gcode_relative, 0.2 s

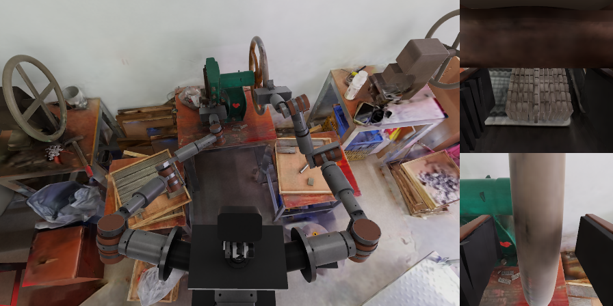R 684 -141 633, 86 11 -51, 13 -99 0, 47. L 797 136 358, 87 13 -48, 15 -99 0, 54. Camera -127 24 1508, 47 0 -88, 1 -100 0

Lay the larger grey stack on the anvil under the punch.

T1 G91 G1 X4.0 Y0.9 Z1.0 A0.0 B0.0 C0.0 S45.7
T2 G91 G1 X-9.7 Y-2.3 Z0.1 A0.0 B0.0 C0.0 S53.2
